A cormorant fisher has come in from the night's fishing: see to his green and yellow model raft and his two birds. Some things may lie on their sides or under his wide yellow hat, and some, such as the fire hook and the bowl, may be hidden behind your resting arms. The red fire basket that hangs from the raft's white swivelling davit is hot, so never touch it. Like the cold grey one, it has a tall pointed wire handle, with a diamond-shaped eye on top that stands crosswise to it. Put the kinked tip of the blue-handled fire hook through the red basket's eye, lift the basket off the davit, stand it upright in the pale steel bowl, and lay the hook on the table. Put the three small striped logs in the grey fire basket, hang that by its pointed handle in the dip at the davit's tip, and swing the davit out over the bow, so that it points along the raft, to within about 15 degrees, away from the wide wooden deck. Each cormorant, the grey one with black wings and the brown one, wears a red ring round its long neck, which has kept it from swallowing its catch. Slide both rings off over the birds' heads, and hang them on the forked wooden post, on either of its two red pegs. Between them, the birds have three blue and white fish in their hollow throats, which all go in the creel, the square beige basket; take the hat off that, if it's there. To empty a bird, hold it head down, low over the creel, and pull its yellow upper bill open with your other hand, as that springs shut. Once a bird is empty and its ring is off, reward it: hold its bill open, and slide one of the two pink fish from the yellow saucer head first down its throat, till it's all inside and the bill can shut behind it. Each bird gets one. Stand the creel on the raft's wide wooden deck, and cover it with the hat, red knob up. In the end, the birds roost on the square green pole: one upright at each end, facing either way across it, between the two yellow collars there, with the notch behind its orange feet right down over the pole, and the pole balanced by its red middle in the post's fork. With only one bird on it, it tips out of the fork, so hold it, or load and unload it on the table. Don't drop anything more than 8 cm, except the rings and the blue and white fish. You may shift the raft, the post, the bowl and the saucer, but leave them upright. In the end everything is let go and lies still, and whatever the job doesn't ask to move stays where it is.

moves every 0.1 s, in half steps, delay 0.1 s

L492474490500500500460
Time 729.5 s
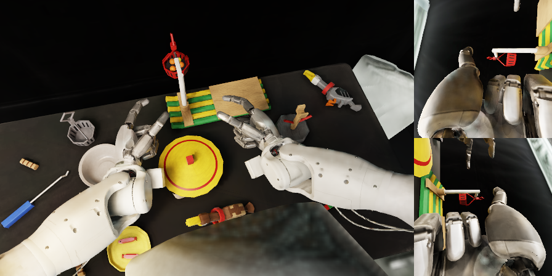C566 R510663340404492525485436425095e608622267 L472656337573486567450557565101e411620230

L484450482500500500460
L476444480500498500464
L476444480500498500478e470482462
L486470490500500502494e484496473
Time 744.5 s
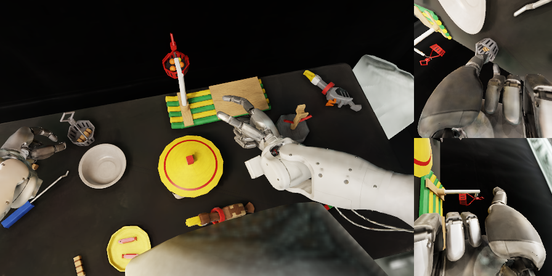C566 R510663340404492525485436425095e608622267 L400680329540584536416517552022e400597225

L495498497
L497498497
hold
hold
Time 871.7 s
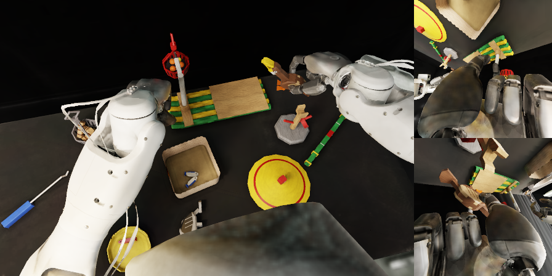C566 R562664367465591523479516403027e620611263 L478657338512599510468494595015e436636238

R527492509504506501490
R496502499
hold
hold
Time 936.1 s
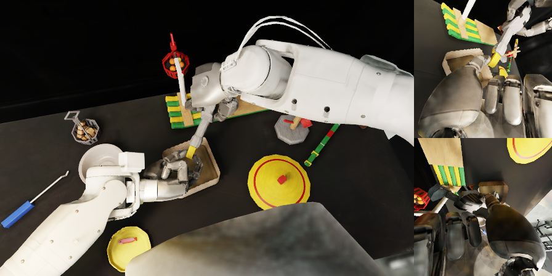C566 R503655336507598517587502451027e588582285 L491668314547514587588500452015e410626220

hold
hold
hold
hold
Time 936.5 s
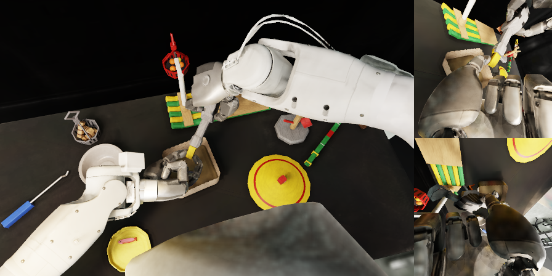C566 R503655337506599515587502451027e588583286 L490669314547515587588500452015e410626220

L500500500500500500527
L500500500500500500527
L500500500500500500519
hold
hold
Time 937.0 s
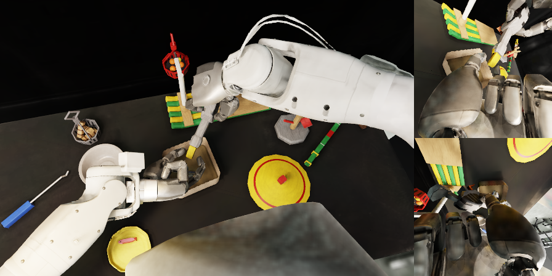C566 R503655337506599516587503451027e588583286 L490669314547514587588500452035e410626220

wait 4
L494494490
L490488481
L488490481
L490492483
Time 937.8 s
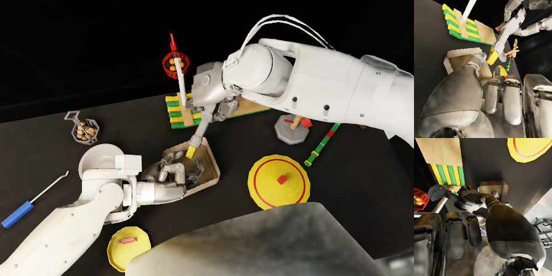C566 R503655337506599516587503451027e588583286 L489667311547514587588500452035e408625218

L491492485
L494494490e488482497
L494464490e480470497
L493432488
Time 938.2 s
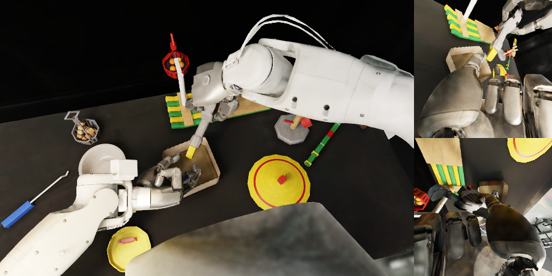C566 R503655337506599516587503451027e588583286 L488664309547514587588500452035e406622216

L493458494
L496492499
hold
hold
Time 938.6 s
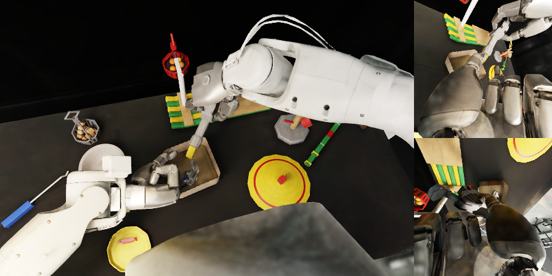C566 R503655337506599516587503451027e589584285 L487657308547514587588500452035e403618214

R493506496496504509490e506510499
R476516490489518536490e526536494
R471522491481536559490e549560485
R486520505477550567490e557570477
R508516516479554559490e554560472
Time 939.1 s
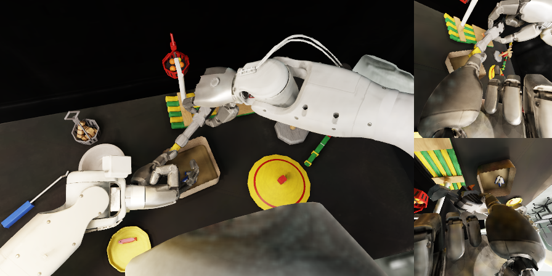C566 R498658336476597508571523434027e595591283 L487657308547514587588500452035e403618214

R517510515485538537490e536538478
R511504507495514513490e515514491
hold
hold
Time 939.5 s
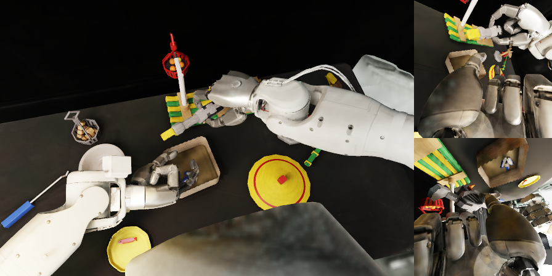C566 R500660338456590508549531418027e602599280 L487657308547514587588500452035e403618214

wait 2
R502510500493504504490e499512498
R511536507475512517490e500540492
R527568515457524531490e500570482
R547590518449534541490e501588469
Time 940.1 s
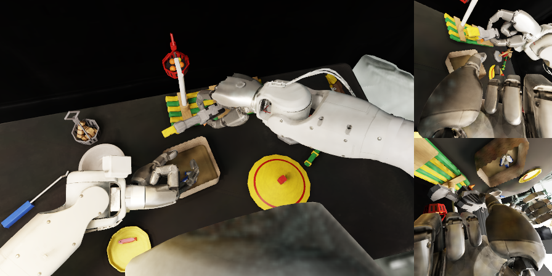C566 R502665340448586500540524411027e602605278 L487657308547514587588500452035e403618214

R564596518451538541490e503586462
R570590515460536536490e504572460
R550556508478524521490e503544472
R518522500492508506490e500516490
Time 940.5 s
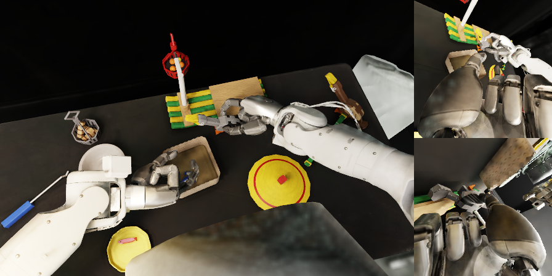C566 R515684344426566492512501401027e602621271 L487657308547514587588500452035e403618214

hold
hold
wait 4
R500506500e496504499
R501518502e489508501
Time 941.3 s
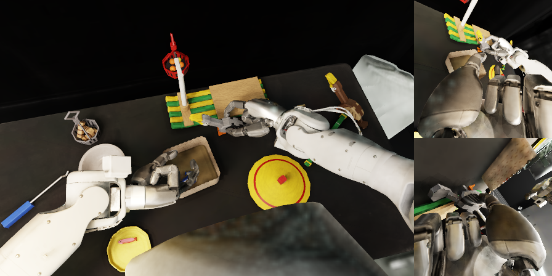C566 R516685344424565492510499400027e602623270 L487657308547514587588500452035e403618214

R502520500500498498490e487508501
R500510500e494506501
hold
hold
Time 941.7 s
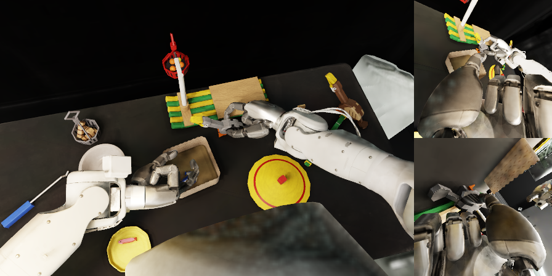C566 R517688344425566491510499401027e601624270 L487657308547514587588500452035e403618214

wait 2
R500500498500500500519
R500500500500500500519
R500500500500500500517
hold
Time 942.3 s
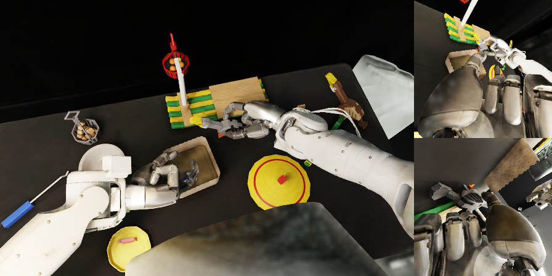C566 R517688344425566491510499401040e601624270 L487657308547514587588500452035e403618214

hold
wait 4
R512482503
R524462504
R519442505
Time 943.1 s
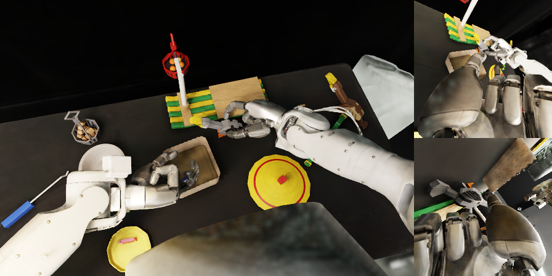C566 R518685344425566491511499401042e603622270 L487657308547514587588500452035e403618214

R510428502
R506456501
R504490501
hold
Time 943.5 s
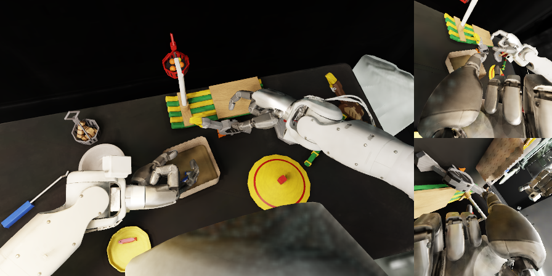C566 R520675344425565491511499401042e609617269 L487657308547514587588500452035e403618214

hold
hold
L489480487500500500488
L476460473500500500488
L468454470500500500495
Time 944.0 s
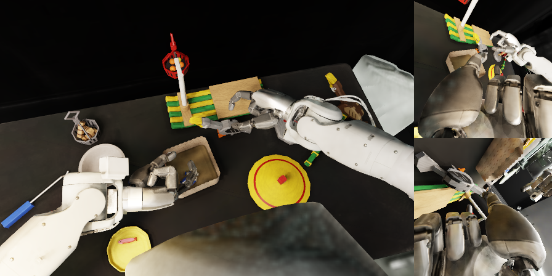C566 R520675344425566491511499401042e609617269 L485654305547514587588500452028e401616212

L470454470
L483474484
L495494497
hold
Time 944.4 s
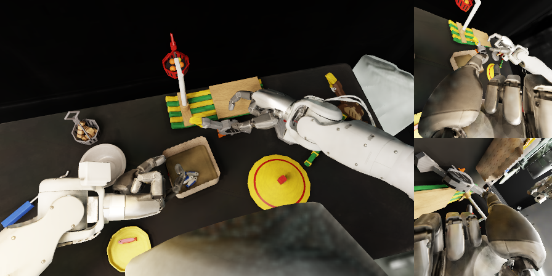C566 R520675344425566491511499401042e609617269 L481647301547514587588500452025e397610207

hold
Le500500500
L500502500501500502500e500500500
L500506500502500507500e500500502
L500510502506502510500e500500502
L500512502508502510500e501500504
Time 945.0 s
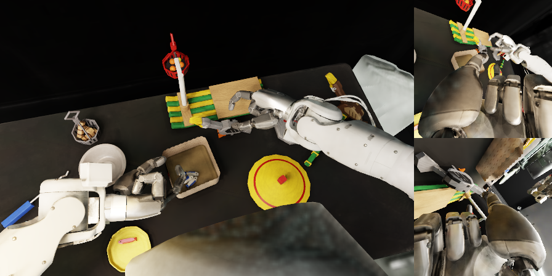C566 R520675344425566491511499401042e609617269 L481648301547515587588503452025e397610207

L500514502507504512500e501498504
L498516501508504516500e501498504
L498518501510504517500e501498504
L497518503514506520500e501498506
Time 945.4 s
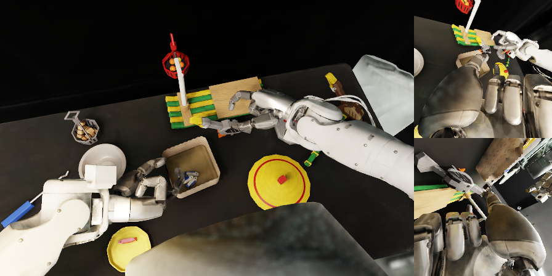C566 R520675344425566491511499401042e609617269 L480651301548515586585516450025e398609208

L497520503515506522500e501498506
L495522505515506524500e500498508
L494520507517508525500e502498509
L492520508518510527500e502498509
